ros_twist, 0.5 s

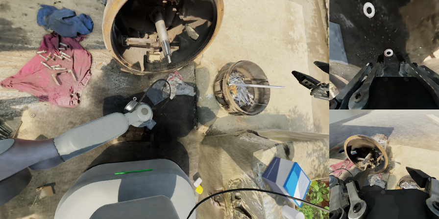R 421 -460 537, 77 30 -57, 36 -93 0, 101. L 307 2 -1, 6 7 -100, -77 64 0, 25. Camera 284 1 759, 5 -24 -97, 0 -97 24

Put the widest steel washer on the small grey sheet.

right_twist: {linear: {x: 0.000, y: 0.000, z: 0.000}, angular: {x: 0.00, y: 0.00, z: 0.00}}
right_gripper: {position: 0.101}
left_twist: {linear: {x: 0.004, y: 0.003, z: -0.004}, angular: {x: 0.01, y: 0.00, z: 0.00}}
left_gripper: {position: 0.021}
